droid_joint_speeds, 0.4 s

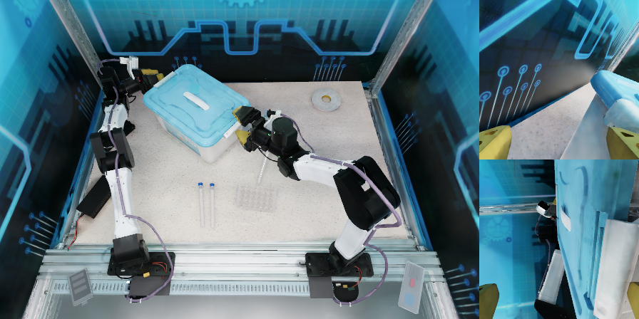R joints 33 99 51 40 -17 88, 393 11 213, 63 77 -12, -8 -10 -99, 89. L joints 15 165 142 22 71 -25, 670 319 153, 56 -83 -1, -75 -51 43, 65. Camera -169 0 953, 50 0 -87, 0 -100 0

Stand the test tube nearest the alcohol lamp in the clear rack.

[0.00, 0.00, 0.01, 0.00, 0.00, 0.00, 0.04, 0.01, 0.03, 0.05, -0.02, 0.00, 0.01, 0.29]
